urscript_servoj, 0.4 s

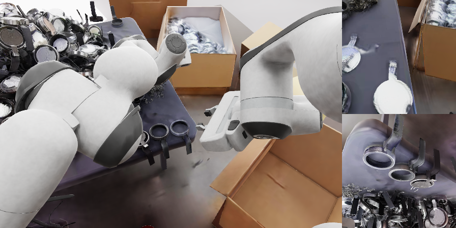R joints -52 -9 69 -153 111 135 84, 421 -116 185, 37 73 -57, -89 46 0, 44. L joints -40 66 27 -69 7 156 -11, 781 23 75, 56 19 -81, 29 -96 -3, 77. Camera 32 -32 696, 62 2 -78, 2 -100 -1
servoj([-0.9068, -0.1525, 1.2015, -2.6765, 1.9315, 2.3516, 1.4592]) # right
rq_move(110) # right
servoj([-0.6970, 1.1499, 0.4762, -1.2084, 0.1268, 2.7220, -0.1917]) # left
rq_move(4) # left

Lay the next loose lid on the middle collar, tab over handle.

rq_move(108) # right
servoj([-0.5456, 1.3815, 0.4179, -0.7944, 0.1124, 2.5827, -0.1412]) # left
